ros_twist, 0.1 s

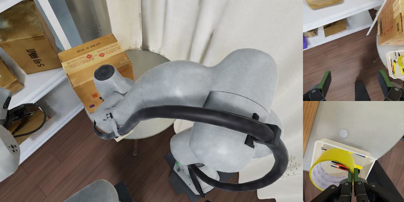R 324 -36 133, 1 -3 -100, -88 -47 0, 6. L 346 280 407, 49 0 -87, 1 -100 1, 90. Camera -84 33 988, 41 -24 -88, -50 -87 0

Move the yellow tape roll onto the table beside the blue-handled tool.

right_twist: {linear: {x: -0.003, y: -0.092, z: -0.003}, angular: {x: 0.03, y: 0.00, z: 0.70}}
right_gripper: {position: 0.000}
left_twist: {linear: {x: 0.000, y: 0.000, z: 0.000}, angular: {x: 0.00, y: 0.00, z: 0.00}}
left_gripper: {position: 0.090}
